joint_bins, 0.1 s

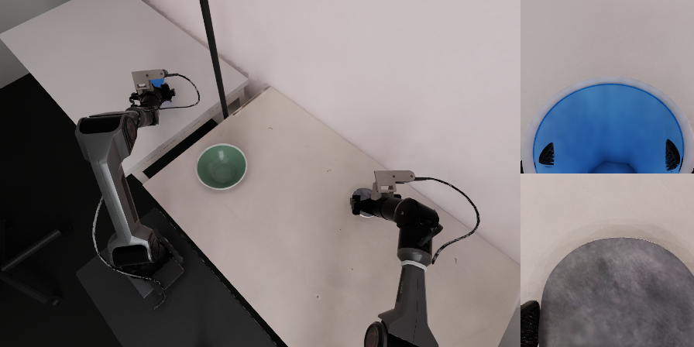R joints 21 144 -131 10 59 -27, 535 -43 44, 31 33 -89, 71 -71 -2, 89. L joints 51 135 -78 0 -27 -1, 373 769 41, 56 71 -42, 78 -62 0, 62. Camera 142 19 751, 31 30 -90, 69 -72 0

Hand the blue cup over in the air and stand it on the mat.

128 128 129 128 128 128 238 128 128 128 128 128 128 165
